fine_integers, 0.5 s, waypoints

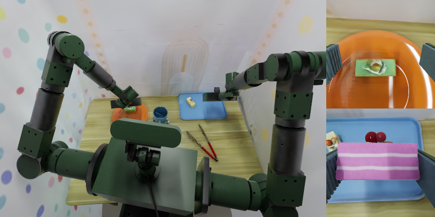R 529 -241 140, 54 11 -83, 19 -98 0, 64. L 453 241 93, 59 16 -79, 28 -96 2, 83. Camera -122 -66 949, 55 10 -83, 17 -99 0
52881,-24102,13994,-29368,-2834,-8897,6441,45290,24134,9275,-28772,-4192,-9765,8272

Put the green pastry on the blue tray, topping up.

53061,-24001,14133,-29363,-2861,-8925,5297,45010,24604,7374,-28667,-4216,-9679,8246
